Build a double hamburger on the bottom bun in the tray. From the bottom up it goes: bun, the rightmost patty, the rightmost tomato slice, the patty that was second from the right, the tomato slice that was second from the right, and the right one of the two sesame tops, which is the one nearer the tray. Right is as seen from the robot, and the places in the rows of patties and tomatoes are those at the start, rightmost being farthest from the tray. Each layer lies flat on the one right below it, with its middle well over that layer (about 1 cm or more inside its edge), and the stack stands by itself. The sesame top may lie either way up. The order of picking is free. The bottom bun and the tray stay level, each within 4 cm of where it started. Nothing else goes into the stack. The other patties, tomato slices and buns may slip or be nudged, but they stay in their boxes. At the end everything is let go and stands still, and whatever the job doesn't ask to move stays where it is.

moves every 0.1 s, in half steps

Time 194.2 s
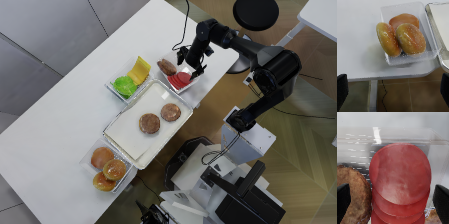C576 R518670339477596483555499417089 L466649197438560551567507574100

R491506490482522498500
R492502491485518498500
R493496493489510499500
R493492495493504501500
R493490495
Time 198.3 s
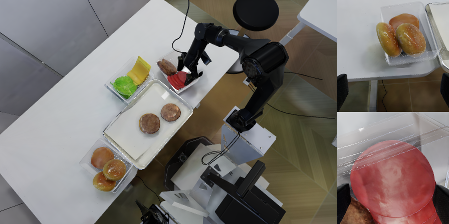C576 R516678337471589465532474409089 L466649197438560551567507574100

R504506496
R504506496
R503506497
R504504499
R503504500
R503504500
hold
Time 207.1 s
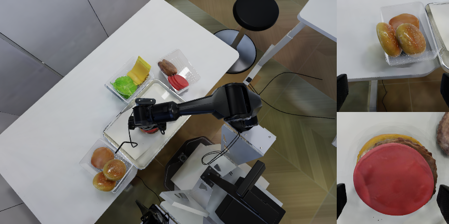C576 R477674278493600505600507499098 L466649197438560551567507574100

hold
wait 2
R504458496498500510500
R504416496497498521500
R530420513496502517500
R556444530498508507500
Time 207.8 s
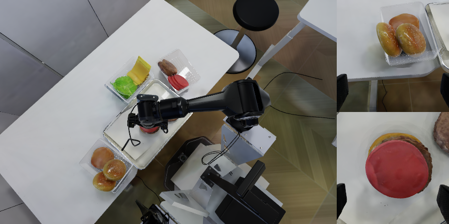C576 R479664279485599503599515497098 L466649197438560551567507574100

R570474542499512499500
R575496545498516491500
R573504542496516490500
R566506538495516491500
R549504528496512493500
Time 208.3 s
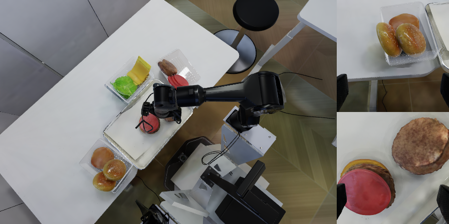C576 R492663288491600503598510485098 L466649197438560551567507574100

R540508521496510493500
R533512516498510491500
R533514513498508491500
R529512512497508494500
R525510510497506494500
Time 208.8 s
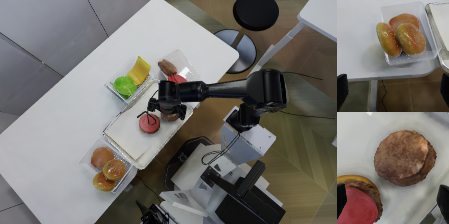C576 R498666291496600501598504479098 L466649197438560551567507574100

R521508508499506496500
R519508507499504496500
R519508507499504496500
R519506507499504496500
R515504502
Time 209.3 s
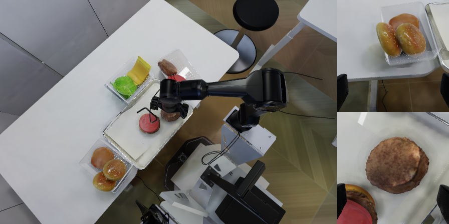C576 R500668293499600501597501476098 L466649197438560551567507574100

R511502501
R510498499
R508498500
R507498499
R507498499
R507498499
R504498499
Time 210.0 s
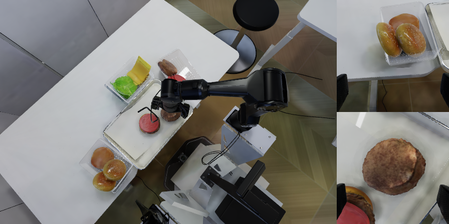C576 R501668293500600500597500475098 L466649197438560551567507574100

hold
hold
hold
R501522501
R501540501
R497548503
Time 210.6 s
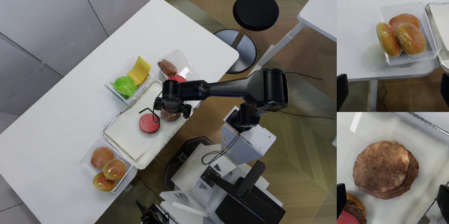C576 R504671293502600500597498475098 L466649197438560551567507574100

R489546502498502504500
R486534502
R486532502
R489530502
R489532502
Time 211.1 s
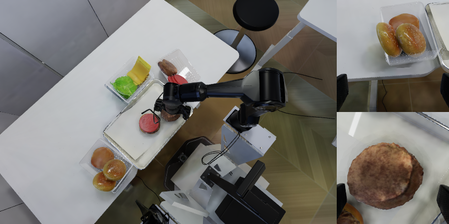C576 R504677293502600499597498474098 L466649197438560551567507574100

R489524502
R487522504
R487524504
R489528502
R489528502
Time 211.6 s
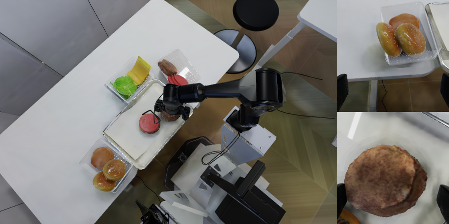C576 R503680293501600499597499474098 L466649197438560551567508574100

R489520502500500503495
R490516501501500501495
R491514502501500501494
R493514501501500501494
R493514501501498501494
